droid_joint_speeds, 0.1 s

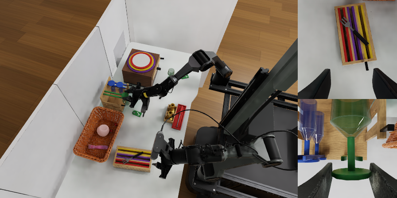R joints 43 132 -94 -87 33 -72, 515 21 135, 89 5 -45, -7 100 -1, 42. L joints 18 53 -41 -14 50 26, 237 344 241, 54 0 -84, 1 -100 0, 50. Camera 206 568 1107, 15 -50 -85, -96 -29 0

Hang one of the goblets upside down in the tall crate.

[-0.03, 0.05, -0.11, 0.07, -0.02, -0.11, 1.00, 0.00, 0.00, 0.00, 0.00, 0.00, 0.00, 0.49]
